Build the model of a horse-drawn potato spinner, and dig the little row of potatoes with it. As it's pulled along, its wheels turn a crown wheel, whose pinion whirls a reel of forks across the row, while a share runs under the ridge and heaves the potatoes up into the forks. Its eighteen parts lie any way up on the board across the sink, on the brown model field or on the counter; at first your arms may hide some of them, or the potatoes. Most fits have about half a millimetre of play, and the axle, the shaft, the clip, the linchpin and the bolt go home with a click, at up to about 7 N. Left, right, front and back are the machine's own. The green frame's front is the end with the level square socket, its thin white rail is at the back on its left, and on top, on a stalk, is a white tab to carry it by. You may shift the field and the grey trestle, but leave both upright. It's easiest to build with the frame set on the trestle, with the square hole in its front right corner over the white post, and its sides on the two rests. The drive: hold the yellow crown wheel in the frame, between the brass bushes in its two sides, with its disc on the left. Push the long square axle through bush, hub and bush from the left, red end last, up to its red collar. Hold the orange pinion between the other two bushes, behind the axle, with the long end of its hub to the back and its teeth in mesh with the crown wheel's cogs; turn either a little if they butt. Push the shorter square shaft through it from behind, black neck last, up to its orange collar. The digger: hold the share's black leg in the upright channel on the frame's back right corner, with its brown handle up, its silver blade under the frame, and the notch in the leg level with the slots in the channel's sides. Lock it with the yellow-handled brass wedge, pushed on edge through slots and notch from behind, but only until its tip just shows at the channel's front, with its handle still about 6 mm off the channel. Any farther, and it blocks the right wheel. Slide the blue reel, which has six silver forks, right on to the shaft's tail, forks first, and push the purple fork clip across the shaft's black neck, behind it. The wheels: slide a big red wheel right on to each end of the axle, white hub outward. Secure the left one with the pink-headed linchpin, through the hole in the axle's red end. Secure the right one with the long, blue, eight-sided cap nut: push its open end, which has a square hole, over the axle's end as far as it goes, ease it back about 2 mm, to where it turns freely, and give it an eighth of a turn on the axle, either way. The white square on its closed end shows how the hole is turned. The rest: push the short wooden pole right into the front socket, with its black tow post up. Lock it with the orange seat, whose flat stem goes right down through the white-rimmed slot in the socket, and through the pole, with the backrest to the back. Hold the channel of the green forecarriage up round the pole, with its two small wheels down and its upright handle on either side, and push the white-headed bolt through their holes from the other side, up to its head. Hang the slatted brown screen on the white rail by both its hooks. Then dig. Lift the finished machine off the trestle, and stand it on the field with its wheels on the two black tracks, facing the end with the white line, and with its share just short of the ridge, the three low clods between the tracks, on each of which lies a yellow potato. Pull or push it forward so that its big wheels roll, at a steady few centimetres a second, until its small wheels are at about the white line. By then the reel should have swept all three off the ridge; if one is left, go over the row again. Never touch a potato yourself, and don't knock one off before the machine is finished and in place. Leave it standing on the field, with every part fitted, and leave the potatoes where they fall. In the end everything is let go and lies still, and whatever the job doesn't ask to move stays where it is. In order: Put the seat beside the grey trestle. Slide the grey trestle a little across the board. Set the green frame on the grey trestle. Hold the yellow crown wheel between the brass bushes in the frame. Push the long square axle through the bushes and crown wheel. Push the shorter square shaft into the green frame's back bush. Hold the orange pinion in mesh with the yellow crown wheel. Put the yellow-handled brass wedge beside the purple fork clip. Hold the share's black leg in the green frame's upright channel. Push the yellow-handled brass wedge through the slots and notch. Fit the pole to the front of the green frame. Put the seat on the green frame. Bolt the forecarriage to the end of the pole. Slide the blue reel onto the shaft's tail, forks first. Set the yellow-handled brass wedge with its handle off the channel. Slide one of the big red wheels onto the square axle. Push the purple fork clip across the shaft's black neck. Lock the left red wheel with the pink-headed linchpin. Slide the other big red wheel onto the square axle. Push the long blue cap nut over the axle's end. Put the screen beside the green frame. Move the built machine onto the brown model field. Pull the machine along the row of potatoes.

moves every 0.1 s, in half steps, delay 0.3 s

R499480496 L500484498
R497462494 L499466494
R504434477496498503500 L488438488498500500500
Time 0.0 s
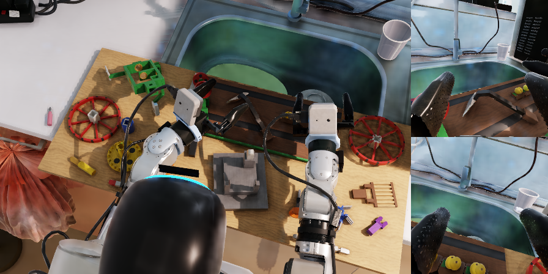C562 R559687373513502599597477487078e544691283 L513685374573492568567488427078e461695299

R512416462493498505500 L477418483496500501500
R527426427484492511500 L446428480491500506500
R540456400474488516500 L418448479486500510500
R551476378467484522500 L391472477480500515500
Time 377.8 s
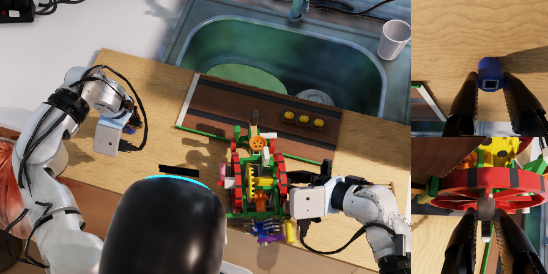C562 R537694329435559548496435576018e571665262 L461709367507597523404500528025e439651322

R511486494 L584426480513518466490
R522468488503502504500 L617426475517526453490
R528454487503504508500 L635424472520528446490
R530434497504506524500 L639424471521528444490
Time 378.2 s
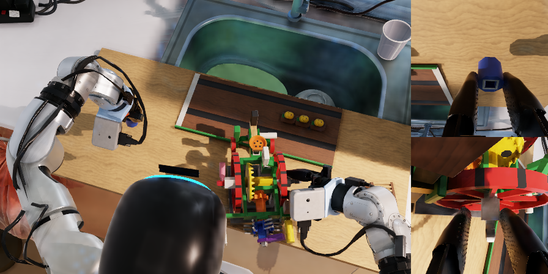C562 R538695328436560547496436576032e571664261 L465699366514596525405506531025e438648322

R526418512506508538500 L639420469521530444490
R520408537513506553511 L635418472521528444490
R513406557518504560511 L635418470521528444490
R499418567524500559505 L625422473524526447490
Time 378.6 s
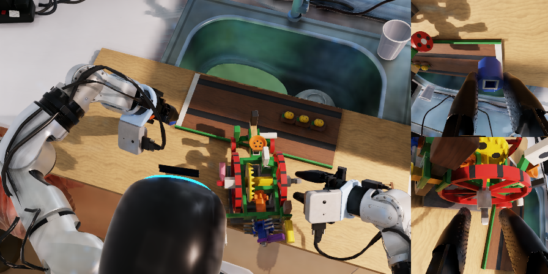C562 R542688325432556548502436577032e571662260 L487689361544584530416527548025e436648320

R491434568525498555500 L617422475522526450490
R482444566528496546500 L608424478522524452490
R480448562527496540500 L602426481521520454490
R488468536516500524500 L592432483519518456490
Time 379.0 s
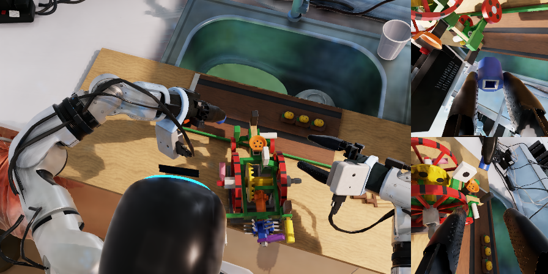C562 R542672336419523553525431568042e570667268 L510678356572563528437544564025e439651322

R496486515506500511500 L585434484518518459490
R500494502 L550452494512510472490
R500492502 L519468503506502485490
R498492502 L503478504503500493490
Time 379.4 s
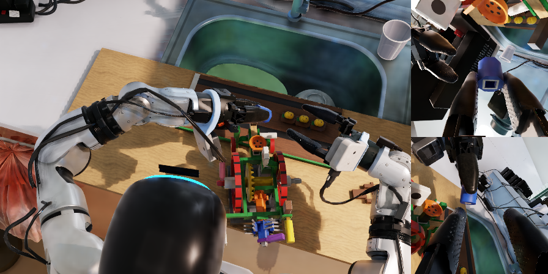C562 R539665345415499553538430560042e566673279 L527669351588543522457550575025e445655325

R498492502 L502482500
R498494500 L502482500
R498496500 L502482498503502493490
L502486498
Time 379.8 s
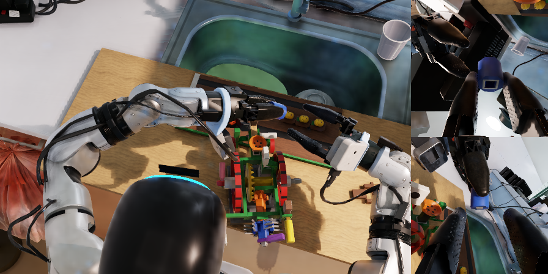C562 R539665345416499554539430560042e566673279 L533666351592534520464550579025e449656325

L502490498
L500496500e498490500
Le498490500
hold
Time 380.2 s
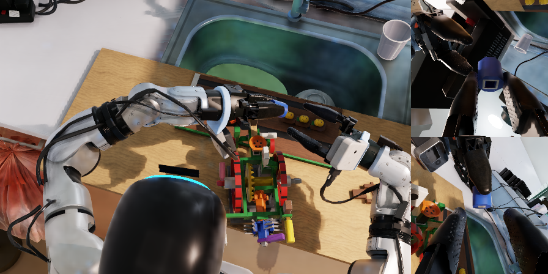C562 R539665346415498553539430559042e566673279 L533664351593531520466550579025e449656325

hold
hold
hold
R496500503
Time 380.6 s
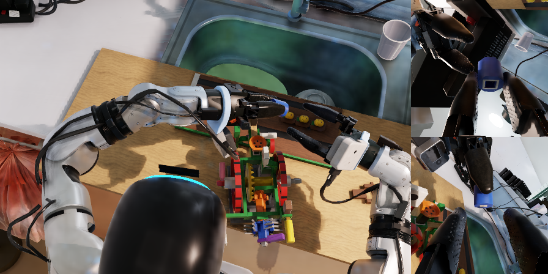C562 R539665346415498553539430559042e566673279 L533663351593531520466550580025e448655325

R491500506502502498500
R480500511
R474504516
R482504513
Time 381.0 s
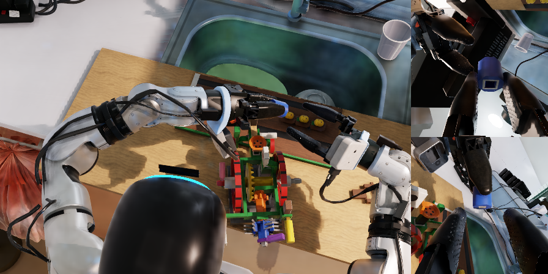C562 R539664346415497553540430559042e566673279 L533664351593531520466550580025e448655325

R484506511
R484504511
R484504511
R487504510
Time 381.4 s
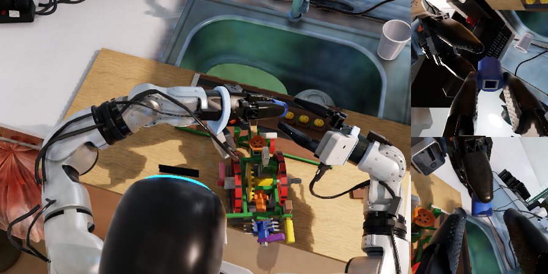C562 R535664348416497554539429558042e565673281 L533664351593531520466550579025e448655325

R489504510
R487502510
R486502510
R489504508
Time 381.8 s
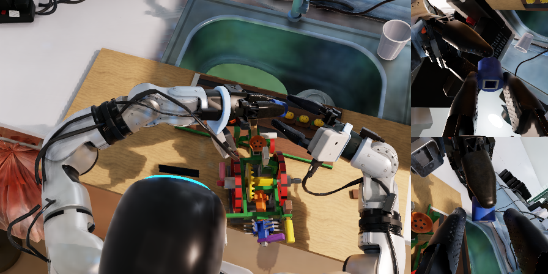C562 R532664349416497554539429558042e564674282 L533663351593531520466550580025e448655325

R495504505500500498460
R498504502500500498460
R500502502500500498473
R502502502500502500476
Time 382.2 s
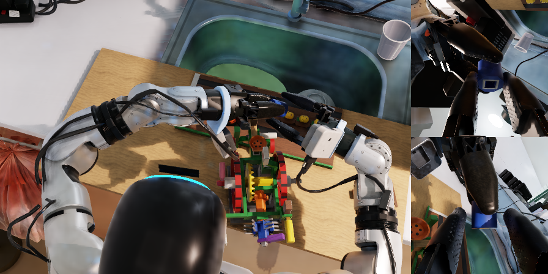C562 R530664351416497554539429558042e564674283 L533663351593531520466550580025e448655325

R502502502500502500476
R502502502500502500476
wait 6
L500500500500500500515
L500500500500500500515
L500500500500500500511
hold
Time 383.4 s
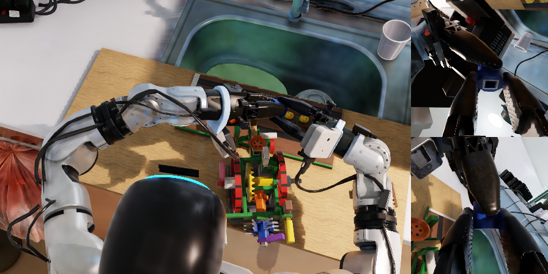C562 R530664351416498554539429558025e564674283 L533663351593531520466550580026e448655325

hold
hold
hold
L492494499
L482490499
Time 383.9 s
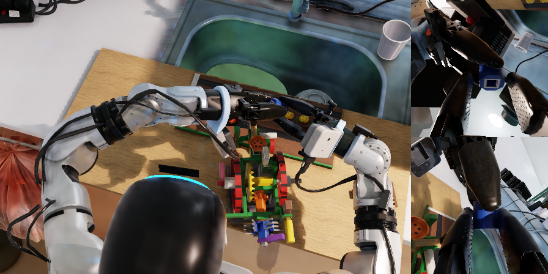C562 R530664351416498554540429558025e564674283 L533663351593531520466550580037e448655325

R506504497499500496490 L456494491492510503500
R513510494499500494490 L433500485487518508500
R535534478496502478490 L414532470484534513500
R555554465494504464490 L406558459480544515500
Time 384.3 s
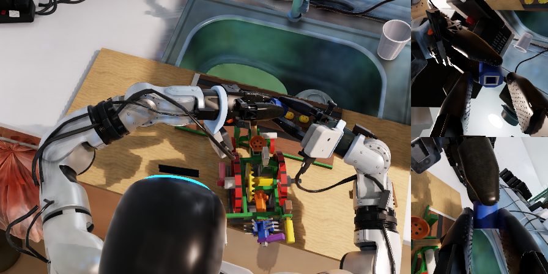C562 R530664351416498554539429558025e564674283 L532663351593531520466550580037e447654325

R570574444490500451490 L404588457488542516500
R574586431487496445490 L406608457492538513500
R569590426483494446490 L429604451497532507500
R563590425483496446490 L454592443498528502500
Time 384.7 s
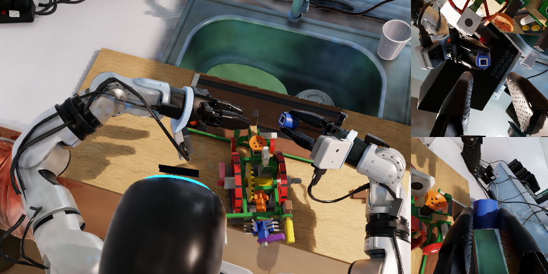C562 R537672346417513554529426561025e566672278 L516668345593537497480556580037e438652322

R537578443487498460490 L482572438496520499500
R516566459491498471490 L502560437492516499500
R501536482498498486490 L507534458494510499500
R499516492499500492490 L503518481
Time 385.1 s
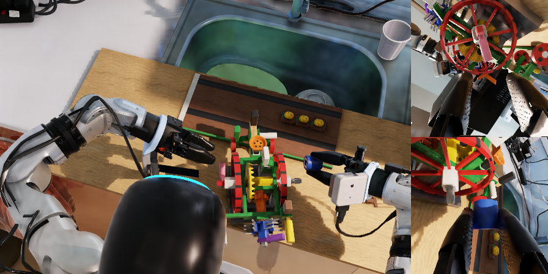C562 R548686334423540550506428569025e569669271 L505683337589540479492559580037e431657317

L497508496
L498508498
R506502501 L498508498
R506502499 L498508498
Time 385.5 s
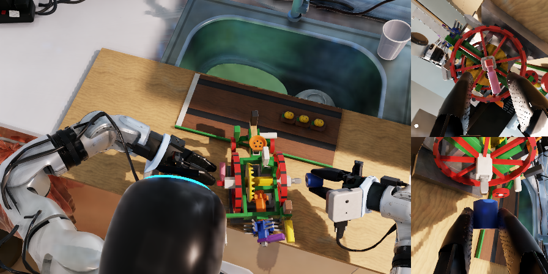C562 R550694329428551547496430571025e569669267 L505690329588538472498562579037e430661316

R504502499 L498506498
L498504500
hold
hold
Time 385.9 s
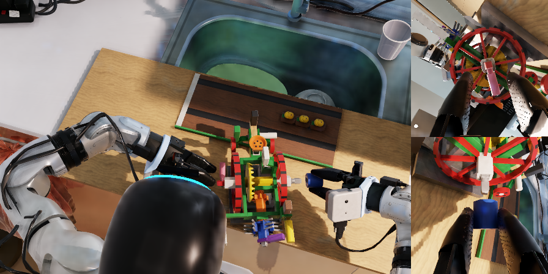C562 R550694329429552547497430572025e569669267 L505690329588538472498562578037e430661316

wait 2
L504502499494500499500
R500500500496500501490 L510502496488498500500
R498500500492500501490 L519506493476498500500
R494500499490498502490 L527508492467498499500
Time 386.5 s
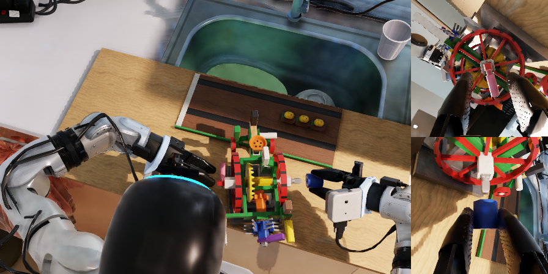C562 R550694329429552547497430572025e569669267 L505691328588539472498562578037e431661316

R492498499492498501490 L521506494476498500500
R492500499494498501490 L518502497486498500500
R492498501494498501490 L517500495492500499500
R492500501 L521500494492500499500
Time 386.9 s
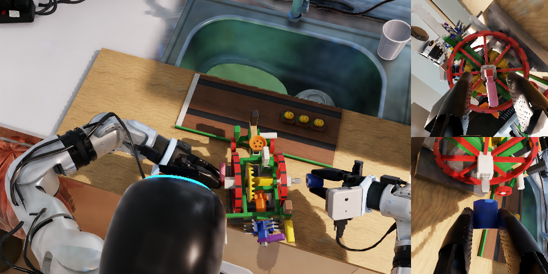C562 R550694329429554546497433574025e570669267 L509692327588534468498572569037e433663318

R494498501 L514500498494500501500
R494500499 L513498496
R494500499 L515500495
R494500499498500500490 L517498493
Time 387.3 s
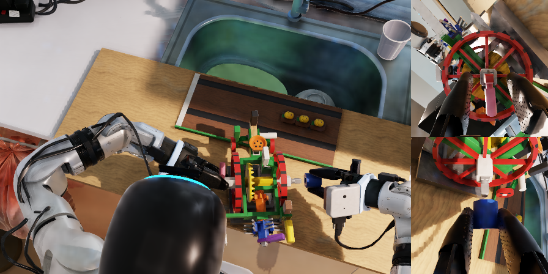C562 R549694329429555544497435576025e570668267 L512693327588533466497576565037e436665319

R496500499 L513498496
L510496498500500498463
L506496499500500498463
L504494499500500498478
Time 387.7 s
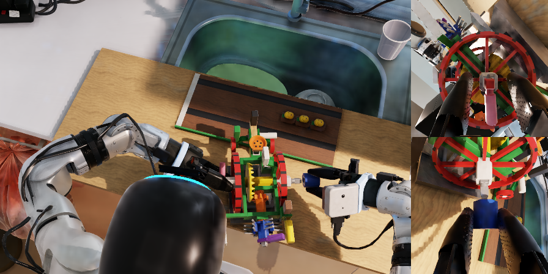C562 R548694329429555543496435576025e570668267 L514694326588533466496576565037e437666319

L504496499500500500484
L504496499500500500484
L504498499500500500484
hold
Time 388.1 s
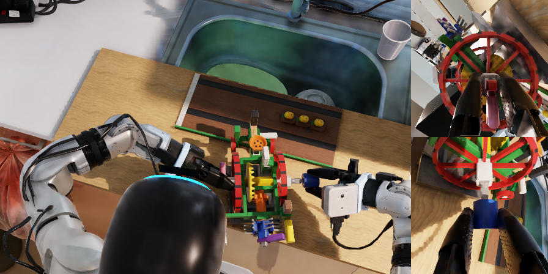C562 R548693329429555543496436577025e570668267 L514694326588532466497576564018e438666319

hold
hold
hold
hold
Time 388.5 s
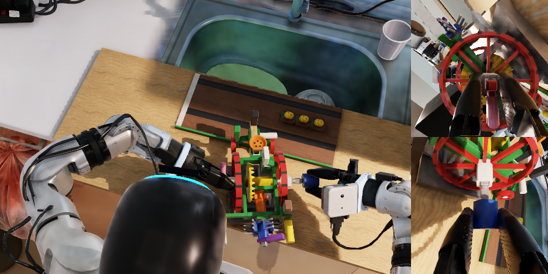C562 R548694329429555543496436577025e570668267 L514694326588533466496577564018e438666319

L504498499
L504498499
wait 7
R498500500
hold
R496500501
R496500501
R494502501
R494502499
R492502499
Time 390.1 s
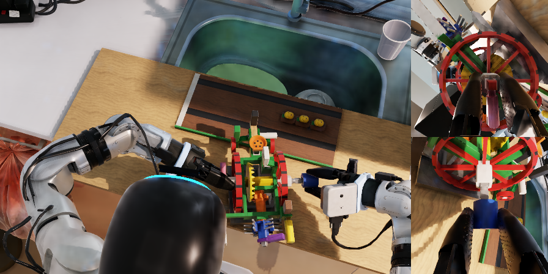C562 R548693329429555543497436577025e570668267 L514694326588533466496577564018e438666320

R490500500
R488500500
R486500500
R486500498500500498490
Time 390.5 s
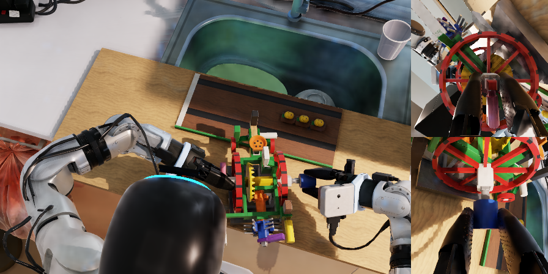C562 R546694329429555543497436577025e570668266 L514694326588533466496577564018e438666320

R488502498
R489502496
R491502495
R493502497
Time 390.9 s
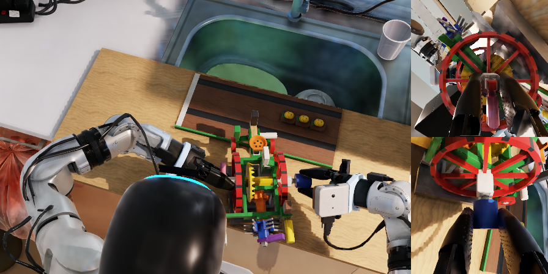C562 R544694329429556543497436577025e570668266 L514694326588533466496577564018e438666320

R497502496
hold
hold
hold
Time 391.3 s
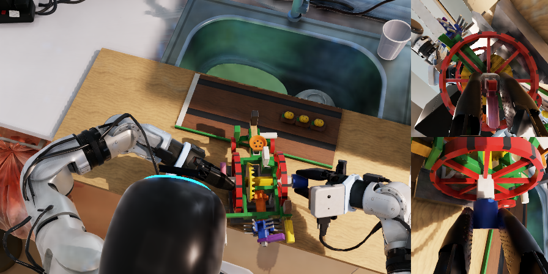C562 R543694329429555544497436577025e570667265 L514694326588533466496577564018e438666320

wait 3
R498500500
R496500501
R494500501
R494498503
R494498503
R496498503
R496498501
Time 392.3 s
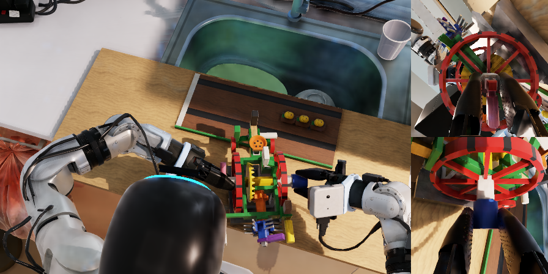C562 R543694329430556544497436577025e570667265 L514694326588533466496577564018e438666320

R496498501
R496498501
R496498501
R500500500
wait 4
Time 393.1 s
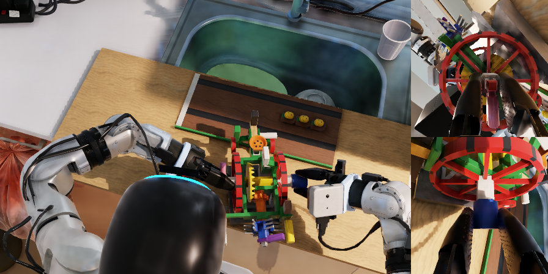C562 R543694329430556543497436577025e570667265 L514694326588533466496577564018e438666320

R502500502
R505498503
R503498504
R503498504
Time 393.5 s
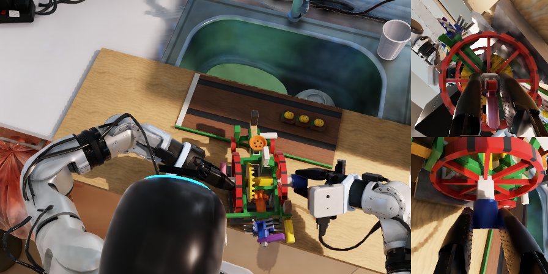C562 R543694329430556543496436577025e570667265 L514694326588533466496577564018e438666320

R502498502512504500490 L502500500490500500490
R502498502525504502490 L502500500482500499490
R503496504535502500490 L502500500475500498490
R503496504536500498490 L502498500473500498490
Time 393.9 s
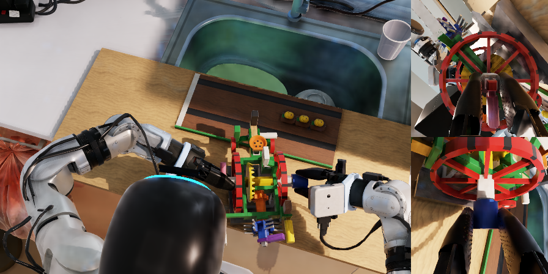C562 R543694329429556543496436577025e570668265 L514694326588533466496577564018e438666320

R502498502536500498490 L502498500473500498490
R502498502536500498490 L502498500473500498490
R502498502536500498490 L502500500473500498490
R502498500536500498490 L502500500473502498490
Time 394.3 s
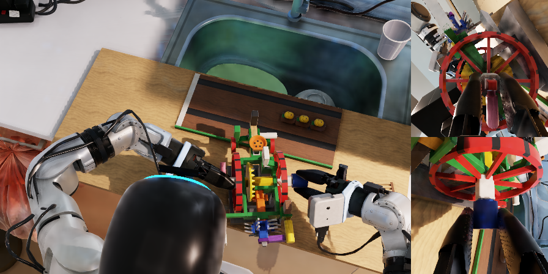C562 R543694329429546553498423563025e568672263 L514693326588527461497585552018e440666320

R502498500536500500490 L502500500474500500490
R502500500536500500490 L502500500476500500490
R502500500524500498490 L502500500484500501490
R500500500512500498490 L502502500492500499490
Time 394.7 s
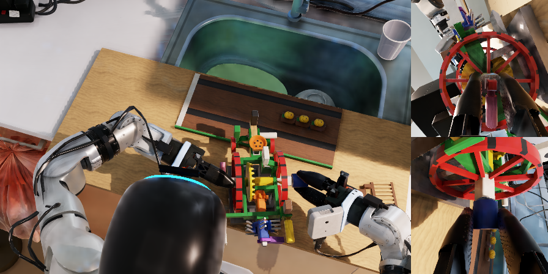C562 R543694330429533562497411545025e565677262 L514693326588519457498593537018e443667321

hold
hold
hold
hold
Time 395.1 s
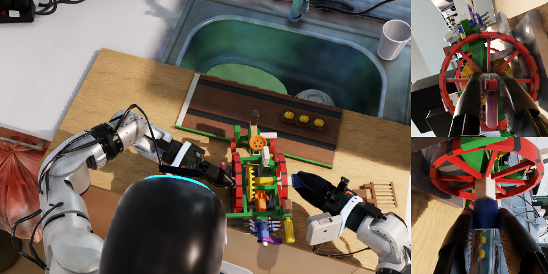C562 R543694330429525566497406533025e562681263 L514693326588515456498596529018e444667322

R500500500492500499490 L502500500
R500498502486500500490 L502500498
R498498502480502501490
R498498502478502502490
R498498502486502502517 L502500498498500500516
